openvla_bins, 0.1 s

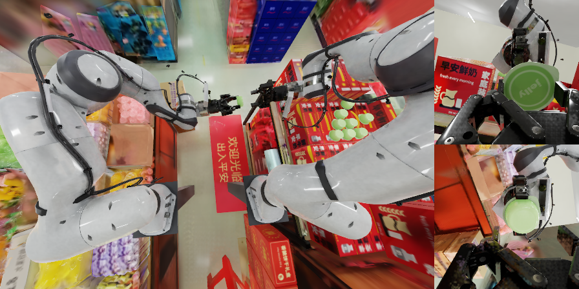R 183 -243 695, -97 14 19, -23 -48 -85, 80. L 116 -232 709, 98 -13 -17, 3 87 -50, 67. Camera 1094, 5 -25 -97

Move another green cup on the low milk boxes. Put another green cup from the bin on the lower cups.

128 128 128 128 128 128 229 127 127 128 128 128 128 79
